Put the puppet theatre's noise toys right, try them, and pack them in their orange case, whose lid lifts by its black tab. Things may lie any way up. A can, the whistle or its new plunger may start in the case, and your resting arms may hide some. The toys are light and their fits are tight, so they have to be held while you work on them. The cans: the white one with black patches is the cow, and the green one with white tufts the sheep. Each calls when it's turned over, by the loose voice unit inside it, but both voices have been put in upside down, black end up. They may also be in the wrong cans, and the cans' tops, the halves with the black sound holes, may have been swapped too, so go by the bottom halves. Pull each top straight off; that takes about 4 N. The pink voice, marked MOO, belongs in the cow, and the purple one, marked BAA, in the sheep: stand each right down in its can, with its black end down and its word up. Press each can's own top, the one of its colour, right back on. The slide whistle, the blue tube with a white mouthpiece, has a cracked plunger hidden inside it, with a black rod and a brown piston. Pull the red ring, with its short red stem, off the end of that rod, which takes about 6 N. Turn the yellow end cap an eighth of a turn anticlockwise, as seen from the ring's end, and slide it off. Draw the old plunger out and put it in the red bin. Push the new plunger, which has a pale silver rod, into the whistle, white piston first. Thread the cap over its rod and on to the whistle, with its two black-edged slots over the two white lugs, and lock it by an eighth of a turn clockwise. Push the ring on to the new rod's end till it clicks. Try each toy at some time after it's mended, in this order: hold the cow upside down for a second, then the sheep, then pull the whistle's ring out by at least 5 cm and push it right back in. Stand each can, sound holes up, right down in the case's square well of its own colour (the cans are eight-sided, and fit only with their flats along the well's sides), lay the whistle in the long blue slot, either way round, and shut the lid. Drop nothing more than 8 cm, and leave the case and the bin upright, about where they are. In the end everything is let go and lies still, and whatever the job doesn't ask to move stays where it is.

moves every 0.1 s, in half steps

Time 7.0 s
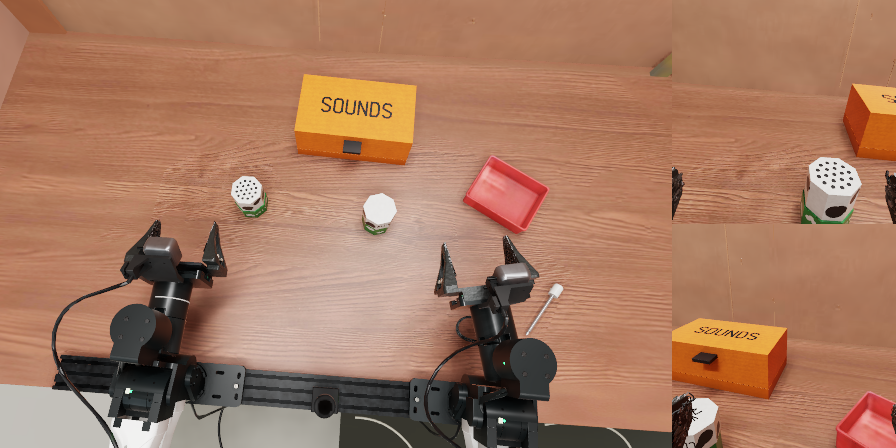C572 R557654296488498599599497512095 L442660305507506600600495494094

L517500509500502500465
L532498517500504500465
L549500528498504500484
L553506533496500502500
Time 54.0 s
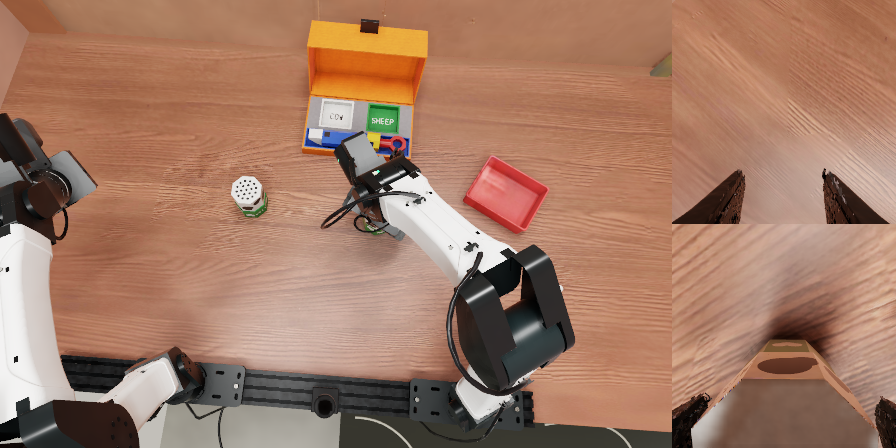C572 R526691321514596523584500446077 L394651320462577551581500559037

R500500500500500500488
R500500500500500500488
R500500500500500500488
R500500500500500500488
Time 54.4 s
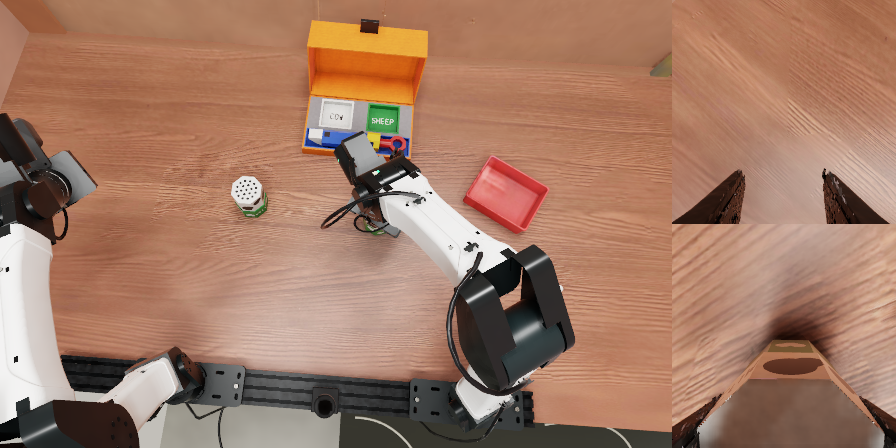C572 R525691321514596523584501446061 L394651320462577551581500559037

R500500498500500500488
R500500498500500500488
R502500498500500500494
R502500498500500500494
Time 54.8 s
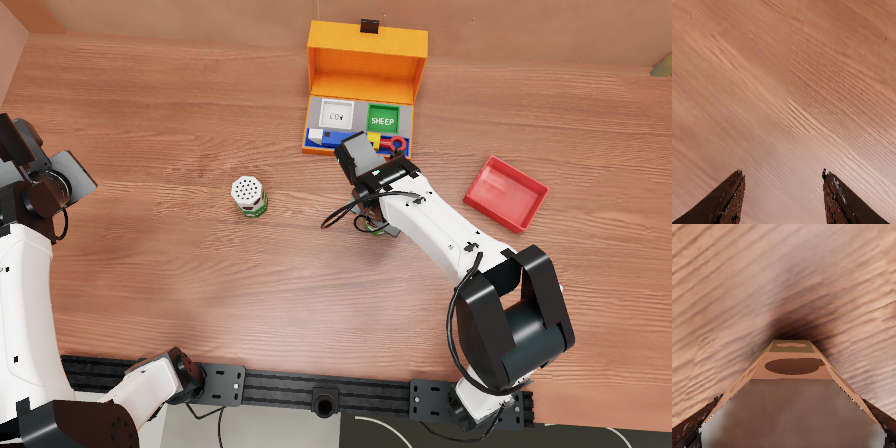C572 R525691321514596523584501446060 L394651320462577551581500559037

R500470498500502500494 L534498517503508486540
R500438498500504502504 L567496536504516472540
R478418500516512521500 L608490545504520453531
R451400516538520541500 L633484550507520439513
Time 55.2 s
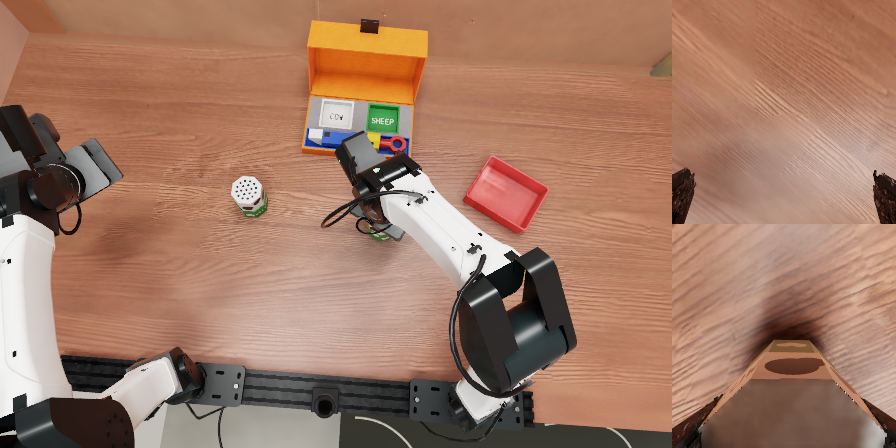C572 R526688319513597521583501444060 L404652323477582552584489554086

R436382522554530561500 L648484543502516430506
R437382510552536570500 L654482537497514424500
R434388504547534576500 L659480532491512422500
R434394500541532579500 L661478526487510421500
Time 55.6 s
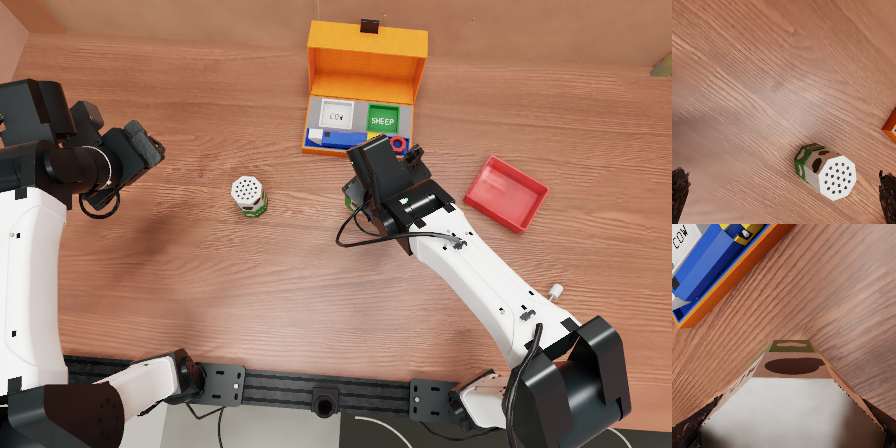C572 R517672324487585550565546439060 L428650327512587549579462548089

R434392500537528583500 L662474518479508422500
R434390500536524585500 L661472510471506422500
R445404495527516574500 L663468504463506425500
R455418490518510563500 L663466500457504427500
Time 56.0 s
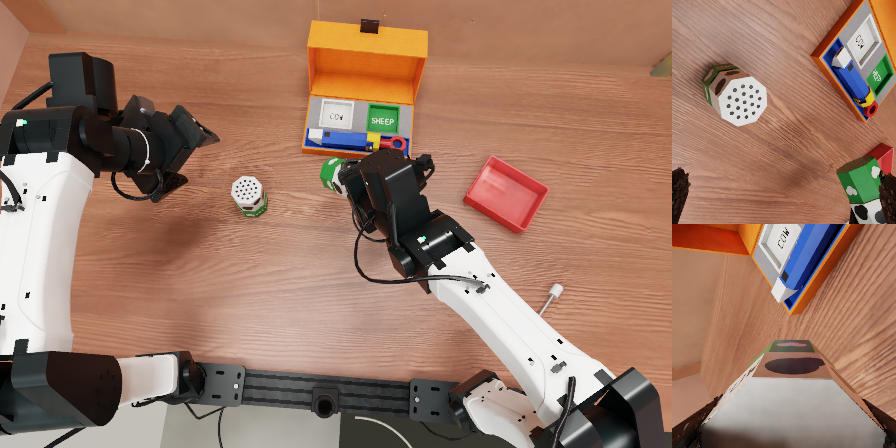C572 R509660326465564569534577446060 L452647327544583533564445553089

R469442489510504541500 L660464494452504430500
R477454488504500528500 L660462488446504431500
R488452495507500515500 L657458482438504435500
R494442505513500511500 L657454478432504438500
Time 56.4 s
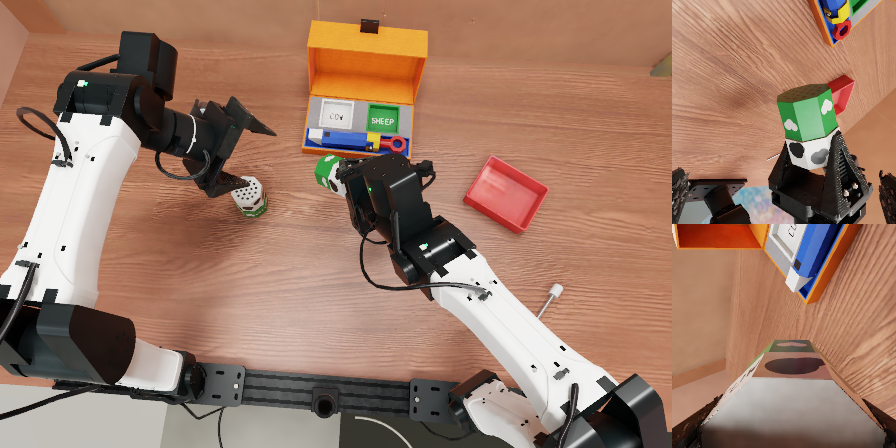C572 R508659326462560570525580445060 L477643325569572509549444567089

R494442505515500509500 L631476486437500449500
R492442503513498509500 L606498493442494463500
R490442503513498509500 L578518499458494478500
R490442503513498511500 L563526506475496486500
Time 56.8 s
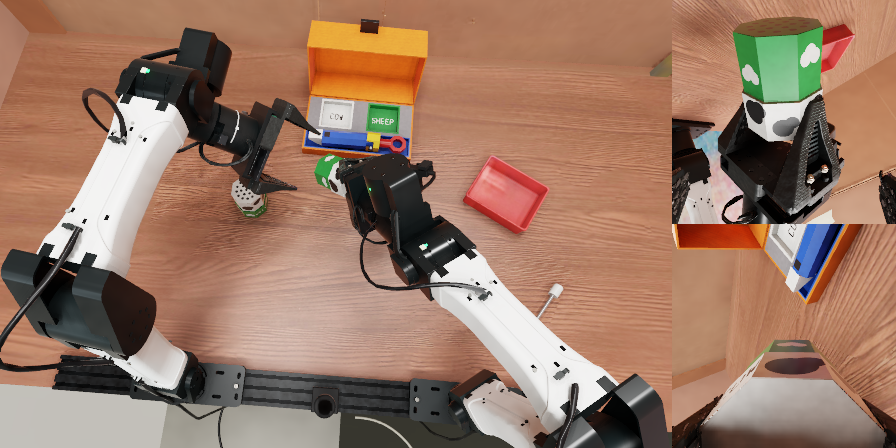C572 R508659326462560570525580445060 L492643324580560495540454579089

R490442503513498511500 L540522500481498492500
R490442503513498509500 L522522496482498496500
R490442503513498509500 L511504493490500495500
R490442503513498511500 L509490489497500494500
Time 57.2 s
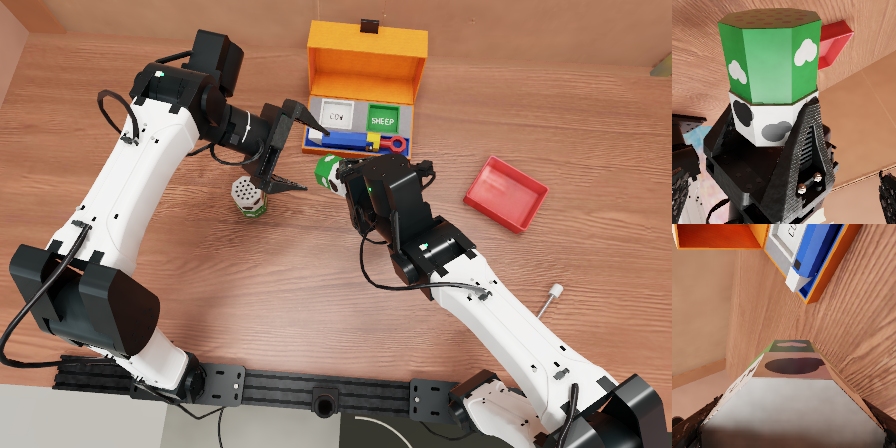C572 R508659326462560570525580445060 L495644325581559494538456581089

R490442503513498511500 L509490489497502494500
R490442503513498509500 L507490489497502494500
R490442503513498509500 L507488489499502494500
R490442503513498511500 L507488489
R490442503513498511500 L507490489
R490442503513498509500 L507490489
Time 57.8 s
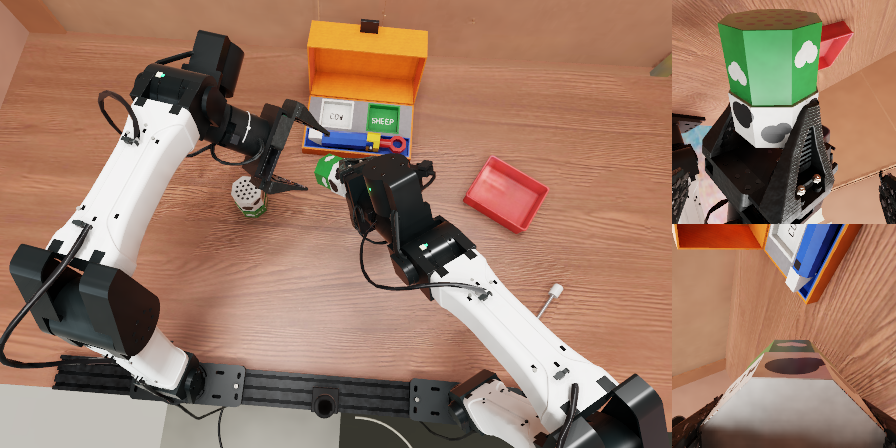C572 R508659326462560570525580445060 L495644325581558494537456582089

R490442503513498509500 L507488489
R490442503513498511500 L507488489
R490442503513498511500 L507488489
R490442503513498509500 L507488489499502494500
R490442503513498509500 L507488489499502494500
R490442503513498511500 L507488489499502494500
R490442503515498511500 L507488489499504494500
R500500500500500500500 L500500500500500500500
L500500500
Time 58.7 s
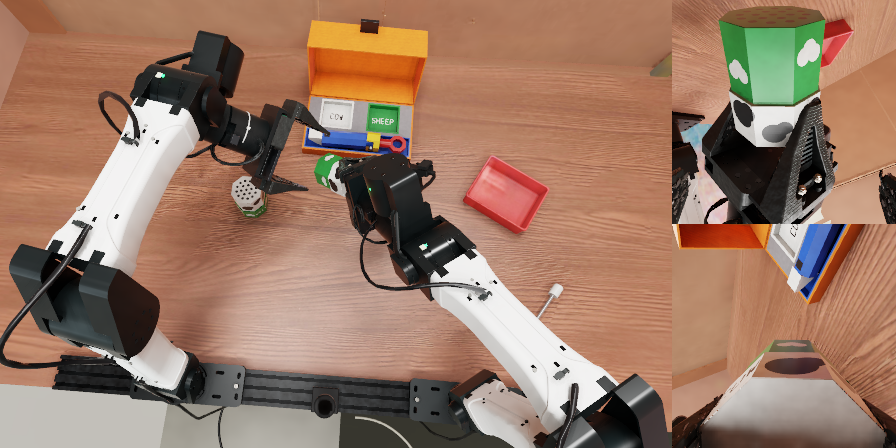C572 R507659326462560570524580445060 L496644325581558494537456582089

hold
R500490500
R498482502
R498482502
R498482502
R498482502
R498482502
R498482502
R498482502
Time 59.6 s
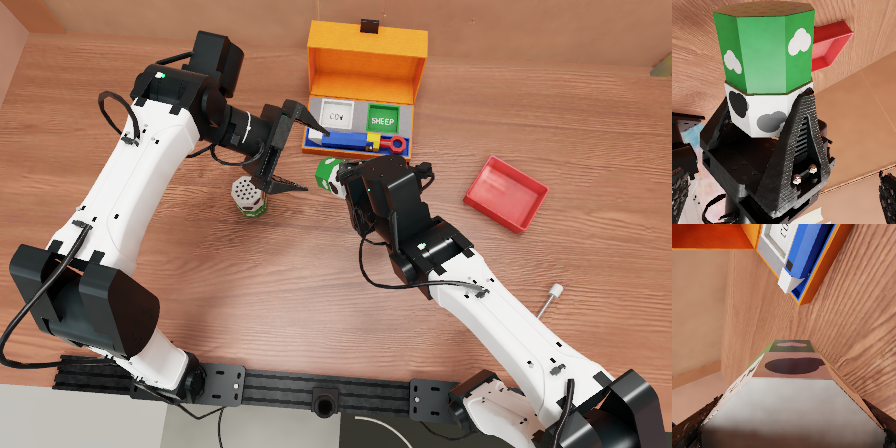C572 R508661326463562569525579443060 L495644325581558494537457582089

R498482502
R498482502
R498482502
R498482502
R498482502
R498484502
R498488504
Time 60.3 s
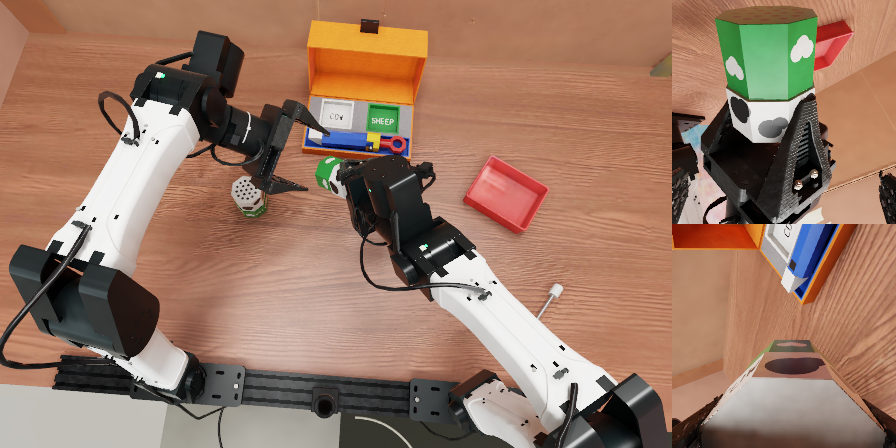C572 R508660325462561570525579444060 L495644325581558494537456582089

R498492504
R498494502
R498496502
R498496502
R498494502
R498496502
R498494502
R498494502
R498494502
R498494502
R498494502
R498496502
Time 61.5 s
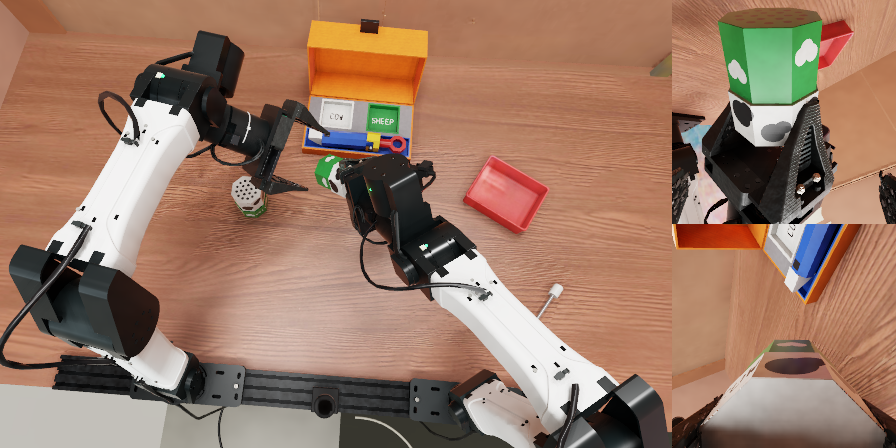C572 R508659326462561570525580445060 L495644325581558494537456582089

hold
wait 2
L512526503493502495500
L527552506487502491500
L538566501481504488500
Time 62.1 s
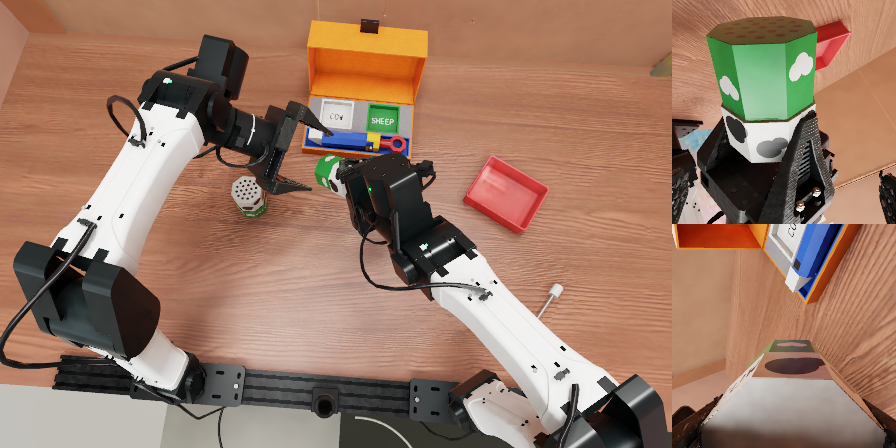C572 R508659326462560570525580445060 L498647326582557495537454581089

L544570496477504486500
L546568496477504490500
L546564494477502494500
L544558494482500496500
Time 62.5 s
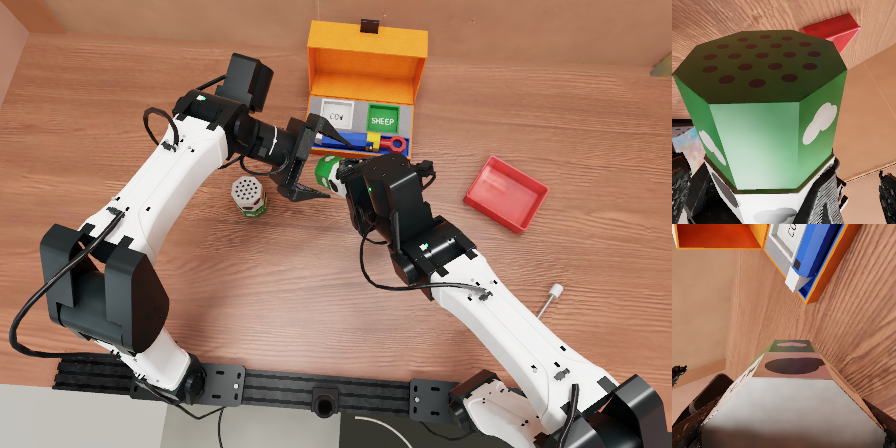C572 R508659326462560570525580445060 L504654326584553492537454581089

L542556494482498498500
L526546496480498500500
L512538497480498502500
L502520500488498499500
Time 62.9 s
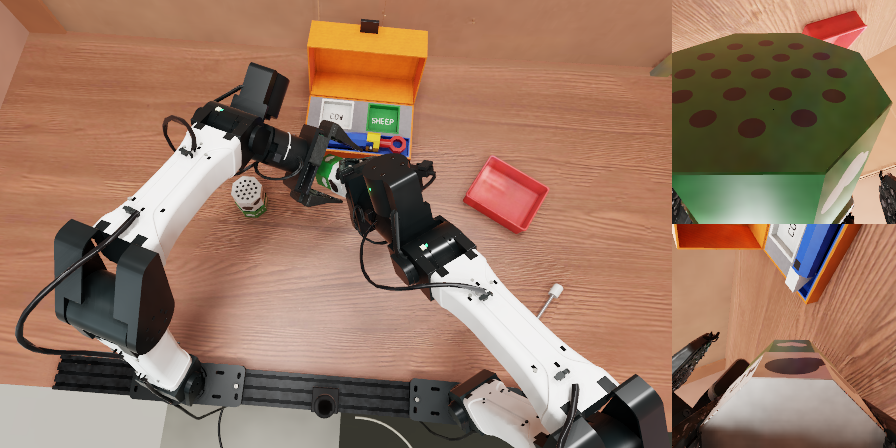C572 R508659326462560570525580445060 L509657325585552491536456582089

L500506498494500499500
L500506498
L500506498
L500506498
L500506498
L500506498
L500506498
L500506498
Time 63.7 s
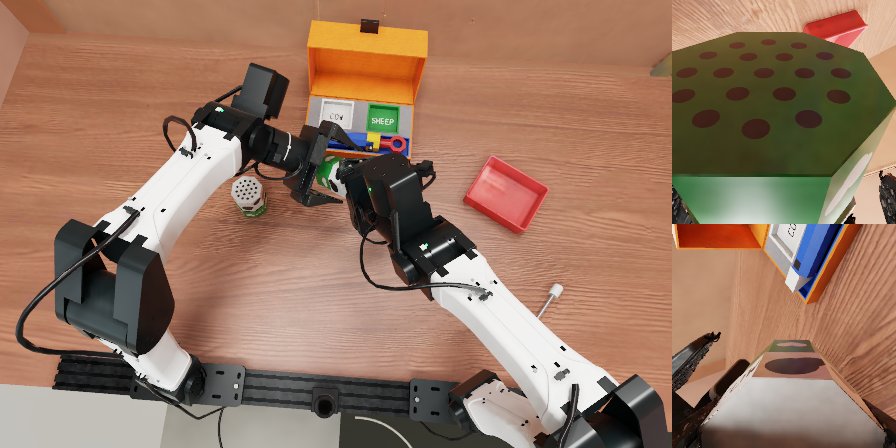C572 R508659326462560570525580445060 L509657325585551490535457583089

L500506500
L500508502
L500508502
L498508502
L498508502
L498508502
L500508502498500500494
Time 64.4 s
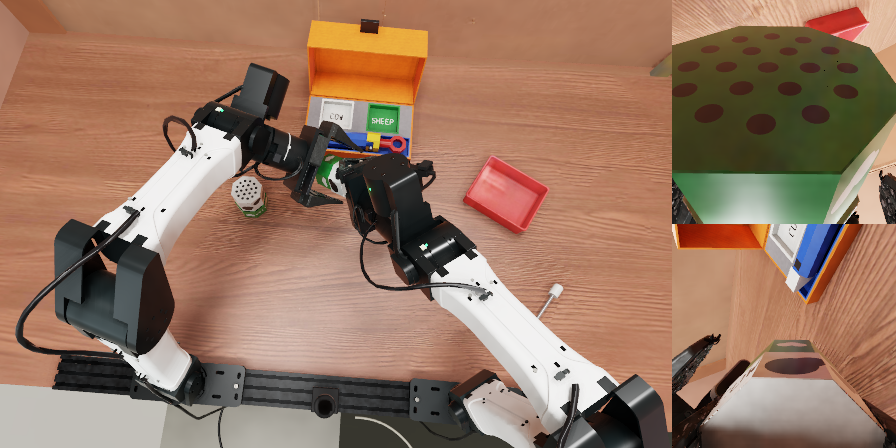C572 R508659326462560570525580445060 L509657324586550490535457583088

L500508502498500500494
L500508502498500500488
L500510502498500500488
L498510504498500500488
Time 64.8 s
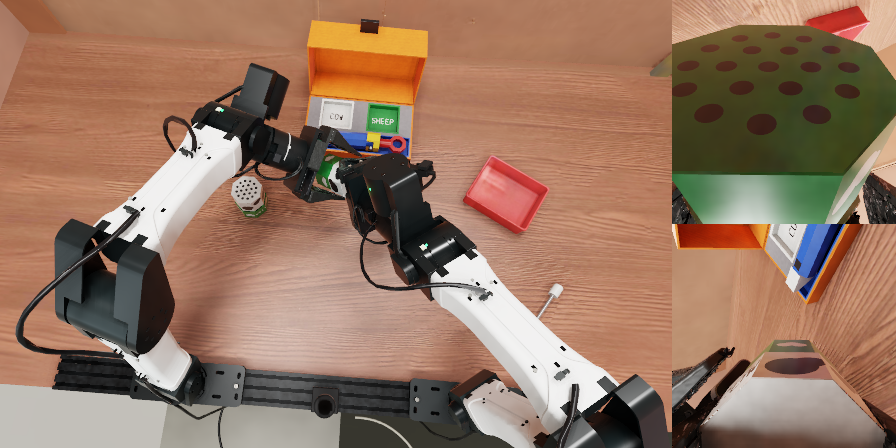C572 R508659326462560570525580445060 L509657324586550489535457583074

L498508502498500502488
L500508502500500502488
L500506504502500500488
L500506504500500500494
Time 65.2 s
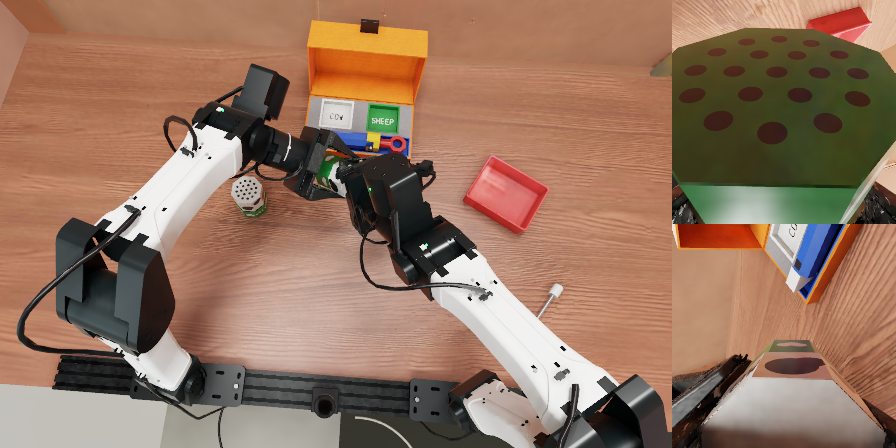C572 R508659326462560570525580445060 L509657324586550489535458584065

L500506504500500502494
L500506504500500500494
L500506504500500500504
L500506504
L500506504
L500506504
L500506504
L500506502
L500506502
L502506502
L500506502
L500506502
L500506502
L500506502
L500506502500500500525
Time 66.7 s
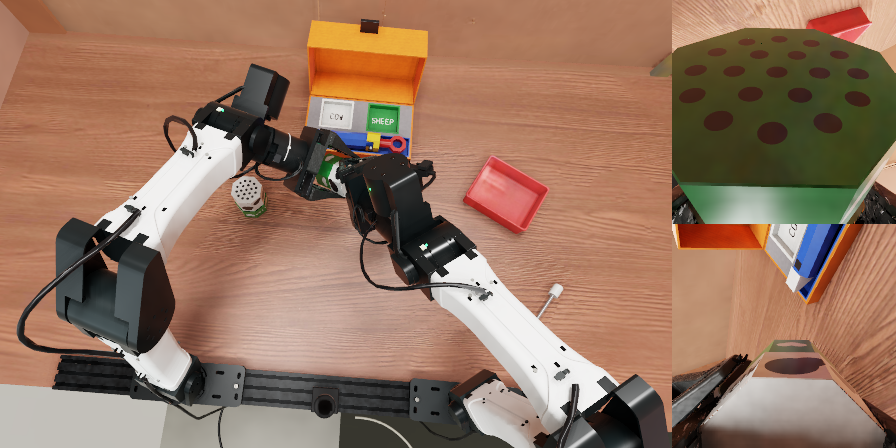C572 R508659326462560570525580445060 L509657324586550489535458584065

L502506502500500500525
L502504502500500502514
L500504502
L500504504
L498504504
L498504504
L500502504
L500504504
L500502504
L498502504
L498502504
L500502504
hold
L500502504
L498502504
L498502504
hold
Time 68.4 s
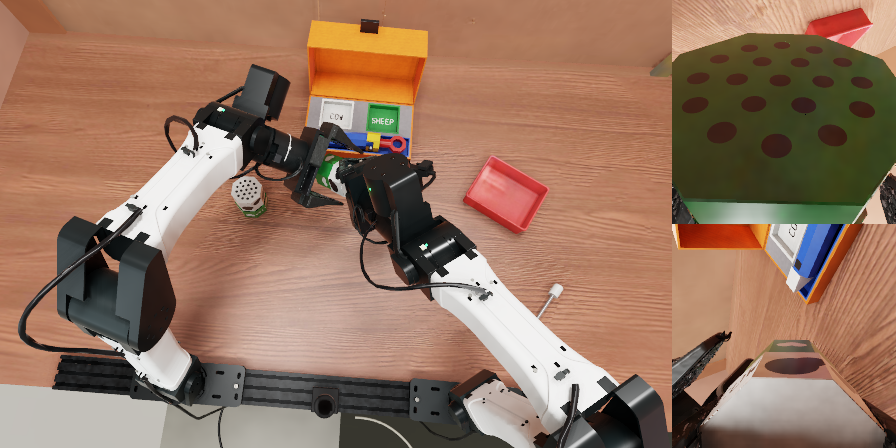C572 R508659326462560570525580445060 L509658324586550489536459584089

hold
R502494498513490493500
R502486496525482484500
R503488492539466466500
R507502483548456452500
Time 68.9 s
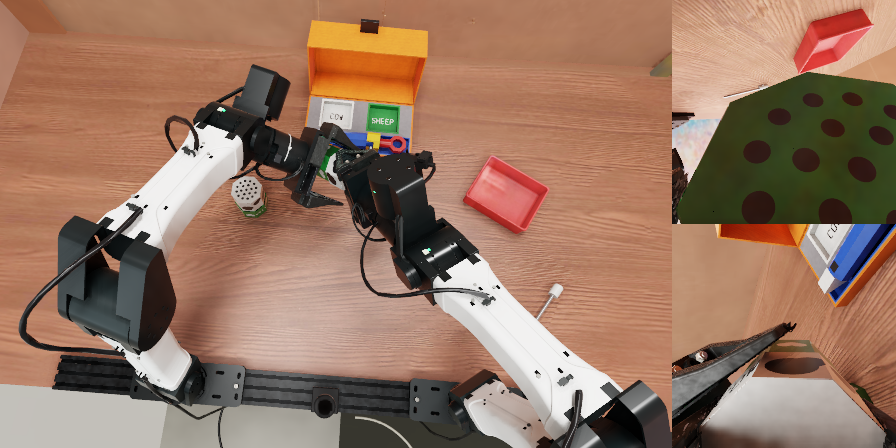C572 R506653328458550576533586461060 L509658324586550488536459584089

R506512481553448439500
R508522481554448433500
R511522485547454440500
R513522485539462446500
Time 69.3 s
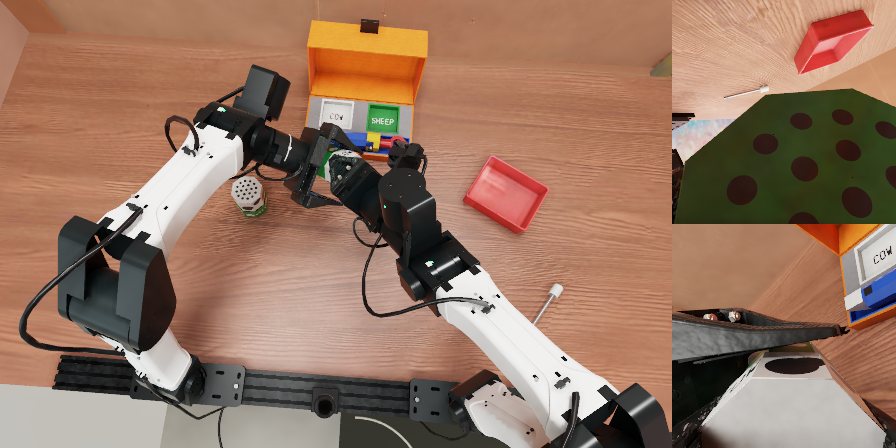C572 R505653327452540578560580496060 L509658324585551488536459584089

R513520487525474464500
R513520487512484477500
R513522491503494484500
R514526495499498488500
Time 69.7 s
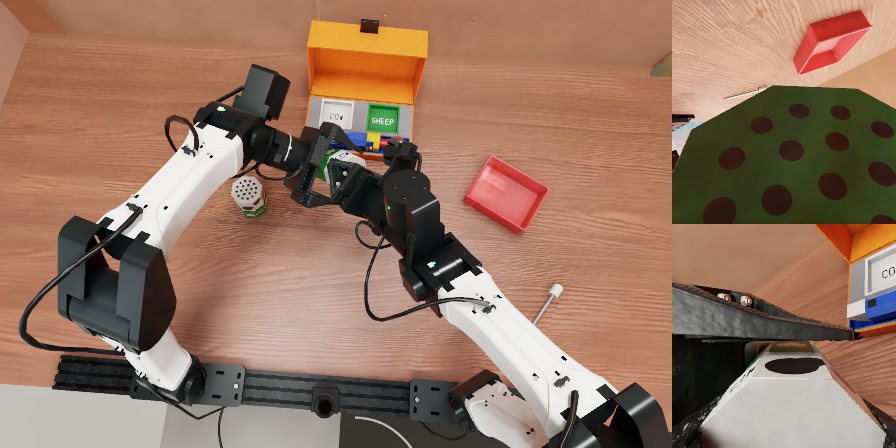C572 R505653327449539577567574507060 L509658324585551489536458584089

R514524497497500490500
R514524497497502492500
R514524497497502492500
R514524497497502492500
R512524495497500492500
R512522495497500494500
R512522495497500494500
R512524495495502494500
R514524497495502494500
R514524497497502494500
R512522495497502494500
R512524495495502494500
R512524495495502494500
R512524495495500494500 L491482511506498501500
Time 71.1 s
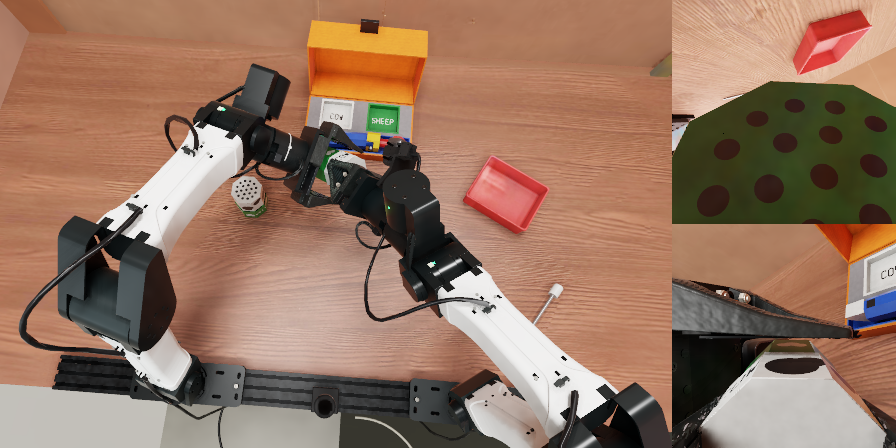C572 R505653327449539577568573508060 L509658325585551489536458584089

R512522495497500494500 L480464524512496503500
R512522495497502494500 L480456524516498503500
R514524497497502494500 L476458520516498505500
R514524497495502494500 L481476512510498505500
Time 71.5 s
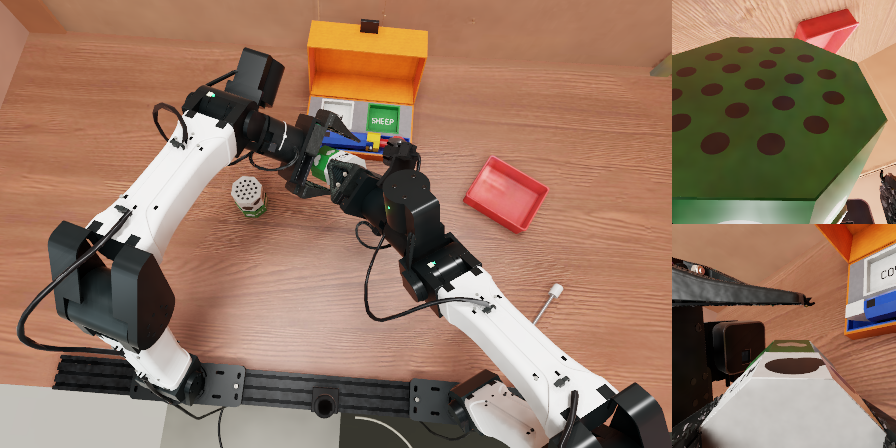C572 R505653327449539577568573508060 L508652326584553491536456582089

R512524495495500494500 L489486507508498503500
R512522495495502494500 L498506496500500502500
R514522497497502494500 L503520486494500503500
R514522497497502494500 L503518486494500503500
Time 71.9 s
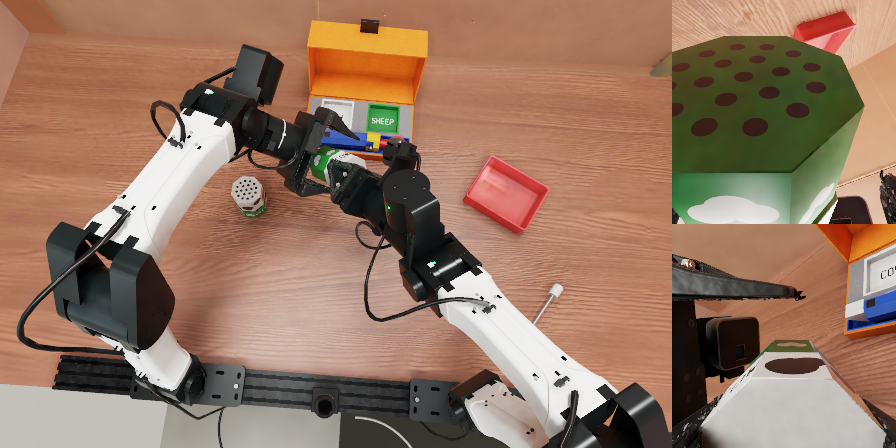C572 R505653327449539577568573508060 L507652327584554492537455581089

R512522495497502494500 L501518488494500503500
R512522495497502494500 L499514490
R512522495495502494500 L499514490
R512522495495500494500 L499514490
R512522495497500494500 L499514490
R512522497497502494500 L499514490
R514522497497502494500 L499514490
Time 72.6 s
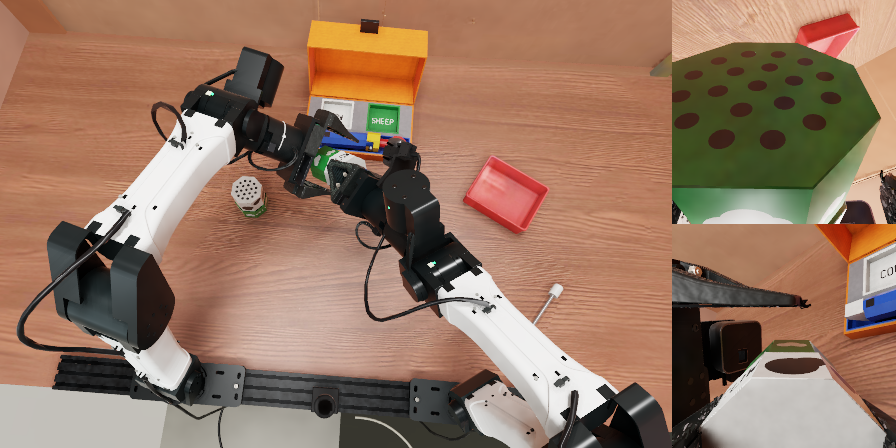C572 R505653327449540577568573508060 L507653327583555491537456582089

R512522497497502494500 L501510494
R512522495497502494500 L502504496
R512522495497502494500
R512522495497500494500
R512522495497500494500
R512522495497502494500
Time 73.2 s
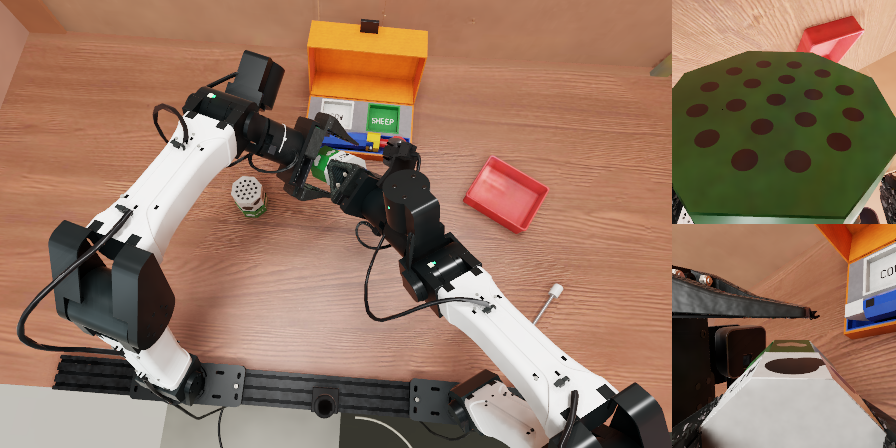C572 R505653327449540577568573508060 L507654326583555491538457582089

R512522497497502494500
R512522497497502494500
R512522495497500494500
R512522495497500494500
R512522495497502494500 L500498500500500500494
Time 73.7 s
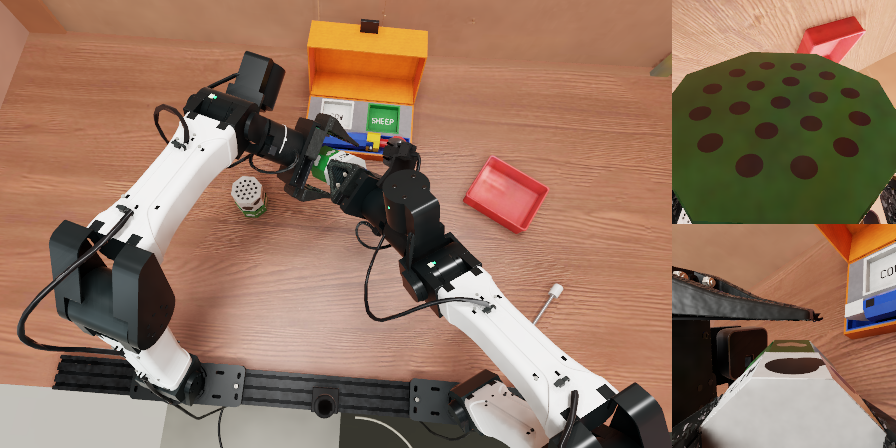C572 R505653327449540577568573508060 L507654326583555491538458582088

R512522497497502494500 L500498500500500500494
R512522497497502494500 L500496500500500500488
R512522495497500494500 L500496500500500500488
R512522495497500494500 L500498500500500500488
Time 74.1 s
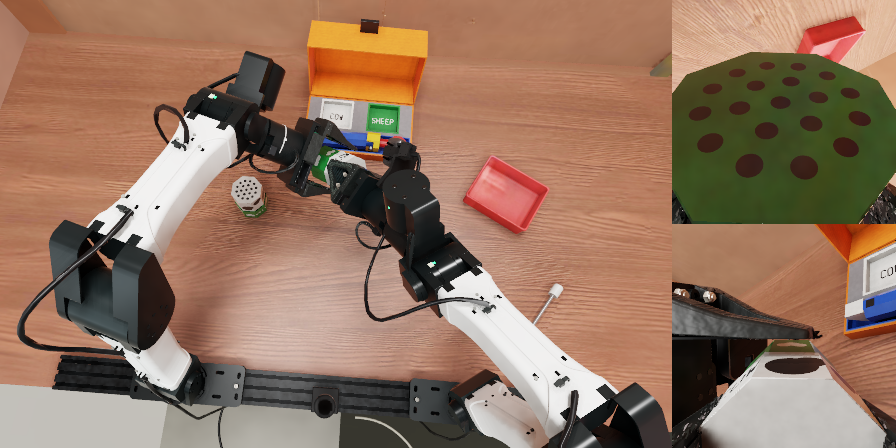C572 R505653327449540577568573508060 L507654326583555491538458582072

R512522495497502494500 L500496500500500500488
R512522497497502494500 L500496500500500500488
R512522497497502494500 L500496500502500500488
R512522495495500494500 L500496500502500500488
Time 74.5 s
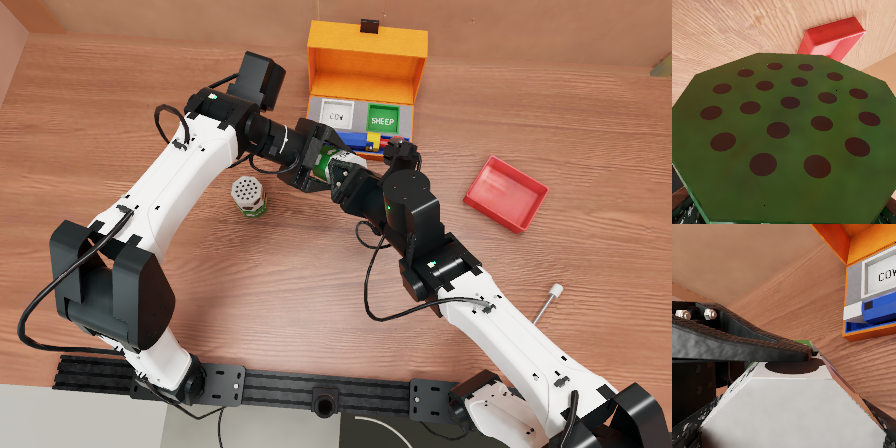C572 R506653327450539577569572507060 L507655326583555491538458582060

R510524495495500494500 L500496500500500500488
R510522495495500494500 L500496500500500500494
R510522495495500494500 L500496500500500500494
R510522495495500494500 L500496500500500500494
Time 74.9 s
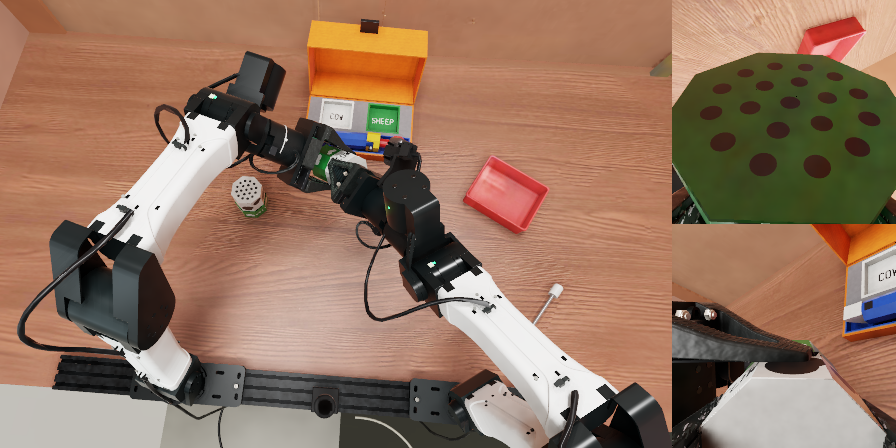C572 R506653327450539577569572507060 L507655326583555491538458582060

R510522495495500494500 L500496500500500500504
R510522495495500494500 L500496500
R510522495495500494500 L500496500
R510522495495500494500 L500496500
R510522495497500494500 L500496500
R510520495497500494500 L500496500
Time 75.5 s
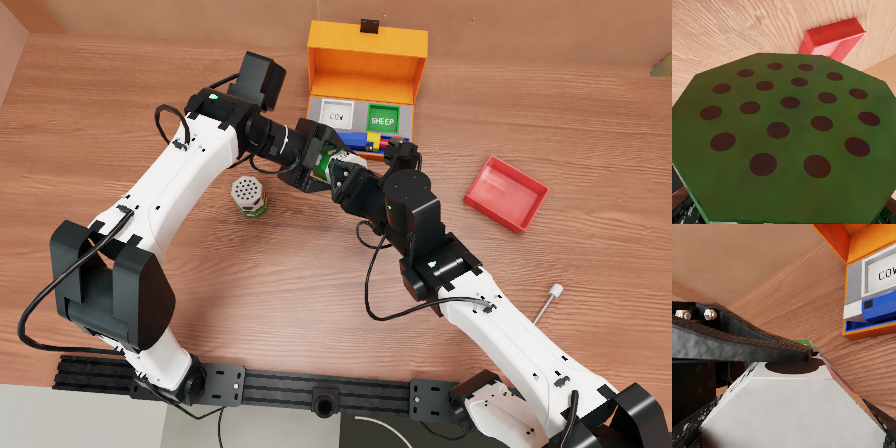C572 R506653327450540577568573507060 L507655326583555491538458583060

R508520495497500494500 L498494502
R508520495497500494500 L498496502
R508520495497500494500 L500494502
R508520495497500494500 L500494502
R508520495497500494500 L500494502
R508518495497500494500 L498494502
R506518495497500494500 L498494502
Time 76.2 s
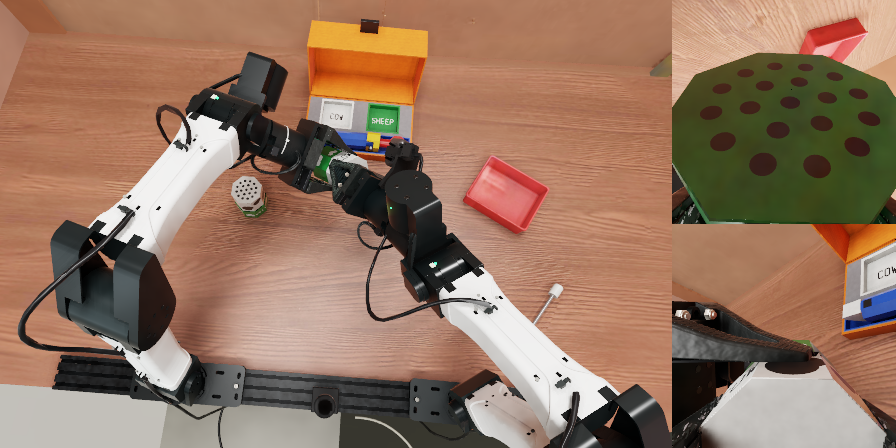C572 R506653327450540577568573507060 L508655325582556490538458583060

R504518498497500494500 L498494504
R504518498497500494500 L498494504
R504518498497500494500 L496494504
R504518498497500494500 L496494504
R504518496497500494500 L498494504
R504518498497500494500 L498494504
R504516498 L498492502
R504516498 L498492502
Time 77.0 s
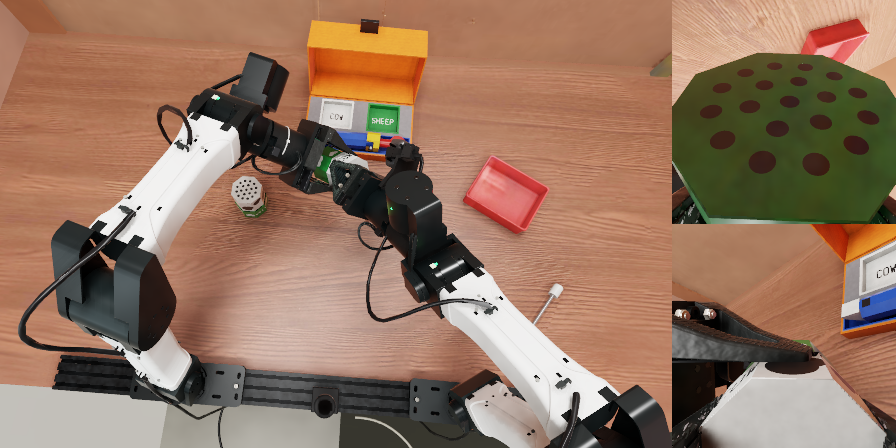C572 R506654327450540577568573507060 L508655325582556490538459583060

R502514498 L498492502
R502514498 L498492502
R502514498 L498492502
R502514498 L500492502
R502514498 L500492502
R502514498 L498492502
R502514498 L498492502
R502514498 L498490502
R502514498 L500490502
R502514498 L500490502503500494500
R502514498499500494527 L498490502503500494500
R502514498499500494527 L498492500
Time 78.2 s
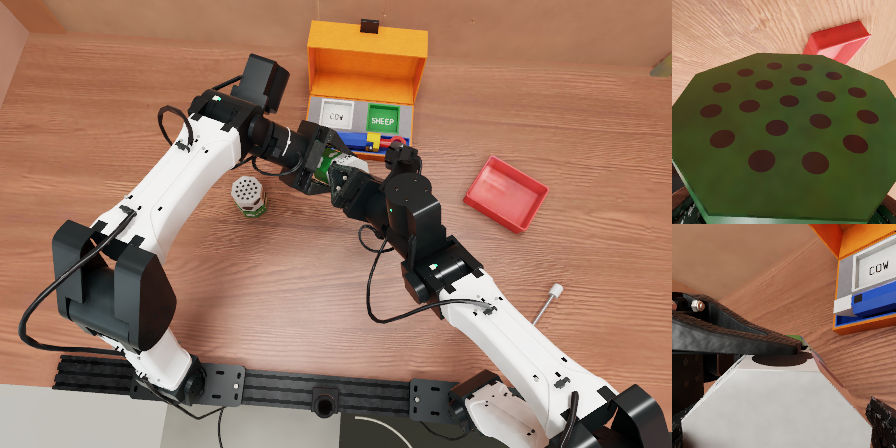C572 R507657326451543576571570507079 L508656325582557490539459583060

R498500502500500502514 L498488502
R495484508501502508500 L500488502
R495484508501504510500 L500486502501500494500
R495482508499504512500 L498486502501500494500
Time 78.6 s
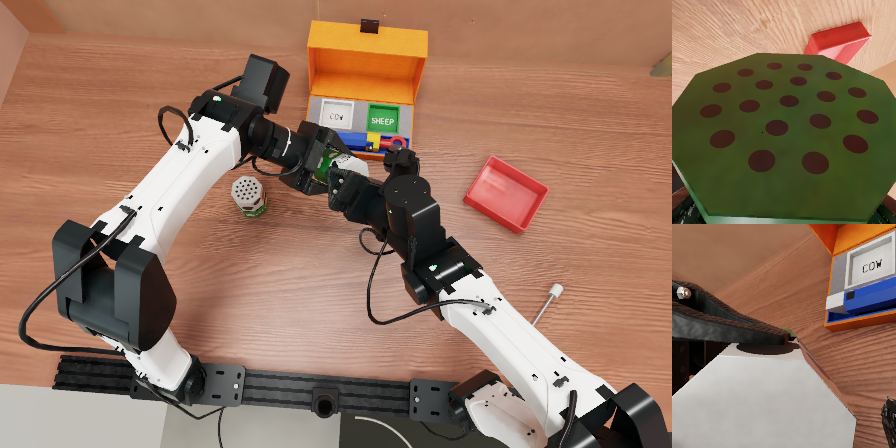C572 R507658325451544576573567508086 L508656325582557490539459583060

R509478485497502510500 L498486502501500494500
R525474462495500508500 L500486502501500494500
R545456442497500506500 L498486504501500494500
R559440437500502504500 L495486508503500494500
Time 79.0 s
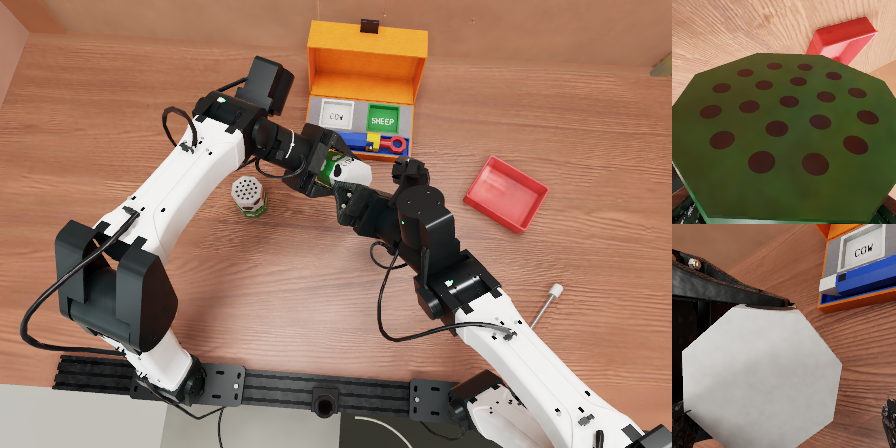C572 R512657317450549572575565508086 L509656324581557489540459582060

R571464441506496477500 L493490509521506492500
R572482449514490455500 L497494508537514491500
R560494449517472440500 L506510501559526489500
R556500449518464434500 L509516493575534487500
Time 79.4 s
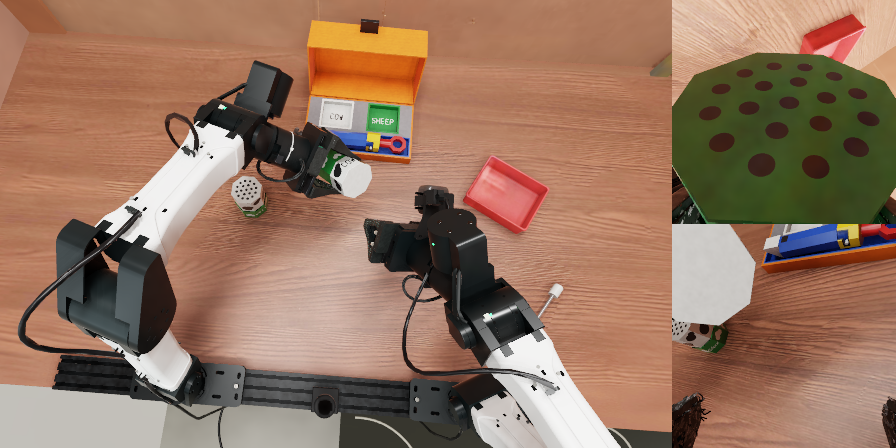C572 R526662304461565565590541513086 L509659326583556494543444571060

R556500451518456434500 L513520489585538488500
R554502451516450434500 L517522482589542490500
R543496464515456446500 L520524480592544494500
R530488477514462459500 L519526482594542494500
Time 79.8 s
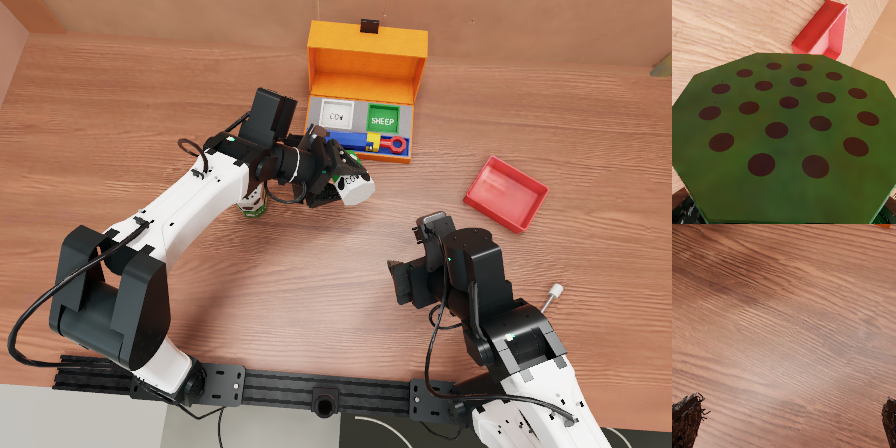C572 R536669293472578555592506538086 L512666325585552501550419531060

R514478497514476479500 L519526486596542494500
R501470510514490495500 L517526486596540496500
R492458519515500509500 L519542484592540498500
R488452521513508515500 L519558484590540500500
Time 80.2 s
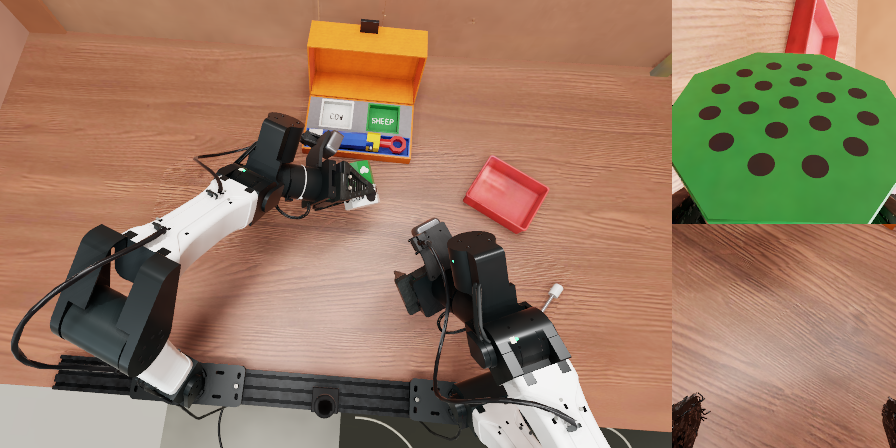C572 R538670291474580554588496548086 L516673323588547507548414480060

R488452521514510517500 L517556484591538502500
R488452521514510517500 L517560486591536502500
R486452521512510517500 L517564486591534504500
R486454521512510517500 L517564484591532504500
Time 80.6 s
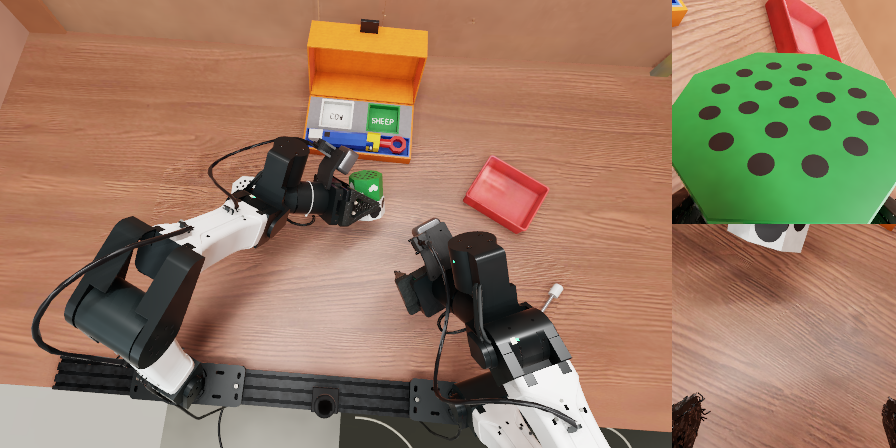C572 R538669291474580554588496548086 L519680322591540513538434435060

R488454521512510517500 L515562485591530504500
R488454521512510517500 L515562485593528506500
R488454521512510517500 L515562487591526506500
R488454521512510517500 L515562487591524506500
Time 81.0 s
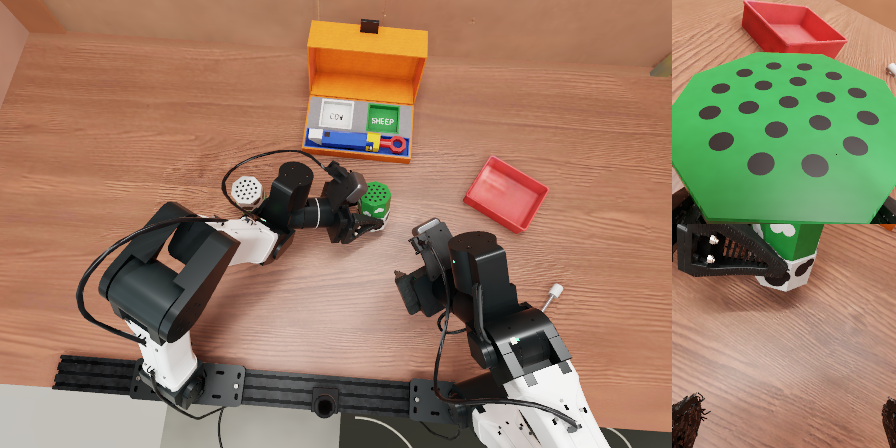C572 R538669291474580554588496548086 L523688320593531517526473407060

R488454521512510517500 L507570487569516506500
R488454521512510517500 L501582490545510506500
R488454521512510517500 L495574492523504508500
R488454521512510517500 L495558494513502507500
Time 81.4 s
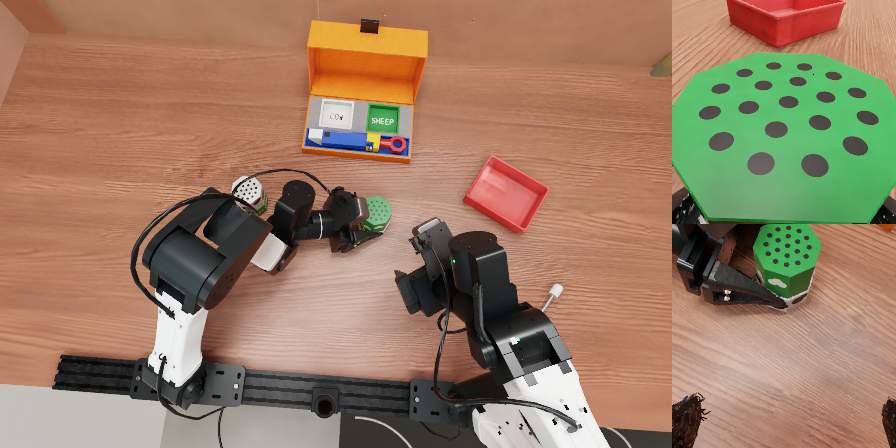C572 R538669292474579555588496547086 L524698319594528518520496402060

R488454519511510515500 L498532496508500503500
R489462515509508513500 L496530496
R491476509505506510500 L496518498500498502500
R493484507503504508500 L498504500
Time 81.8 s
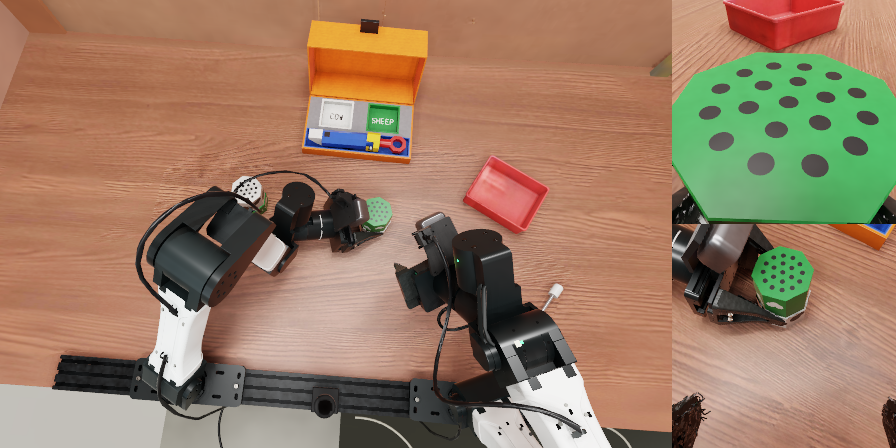C572 R537666293473577558589498545086 L524698319595527518519499402060

R492484505503502508500 L498506500
R492484505503502506500 L498506500
R492484505503502506500 L498506500
R493484507503502506500 L498506500
R493484507503502506500 L498506500
R492486505503502506500 L498506500
R492486505503502506500 L498506500
R492486505503502506500 L498504500
R492486505503502506500 L498504498
R492486505503502506500 L498504498
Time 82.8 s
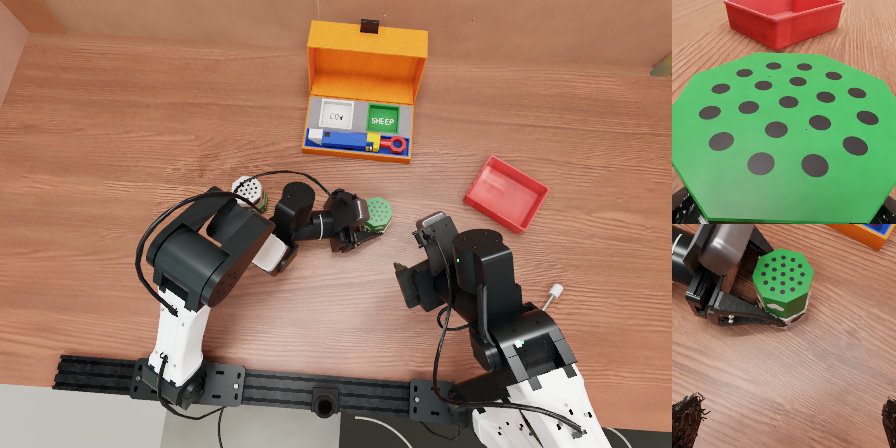C572 R537665293472576558590498545086 L524698319595527518519499402060

R494486505 L498504498
R494492503 L498504498
R496496500 L498504498
R496498500 L498504498
